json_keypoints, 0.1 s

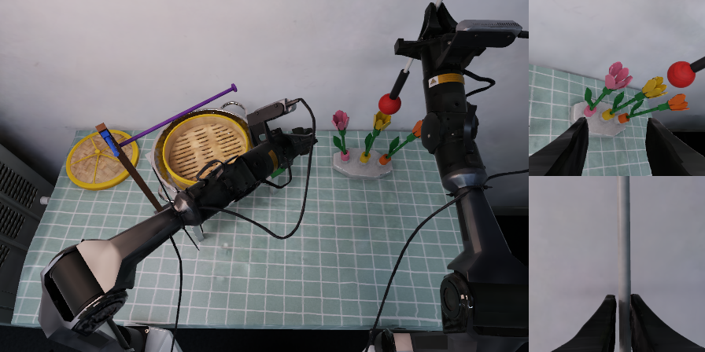R 508 -311 514, 96 -3 26, -4 -100 1, 8. L 392 -88 310, 71 -56 -43, -19 -74 65, 39. Camera -17 -15 849, 50 1 -87, 1 -100 0
{"right": {"points": [392.6, -307.0, 482.0, 508.8, -297.1, 513.6, 507.8, -324.9, 513.8]}, "left": {"points": [306.6, -20.7, 360.8, 386.6, -109.4, 328.9, 397.6, -65.9, 290.4]}}

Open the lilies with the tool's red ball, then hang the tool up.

{"right": {"points": [404.1, -308.0, 466.7, 521.4, -302.1, 493.2, 520.7, -322.1, 493.3]}, "left": {"points": [306.7, -20.8, 360.8, 386.7, -109.8, 329.5, 397.8, -65.6, 290.1]}}
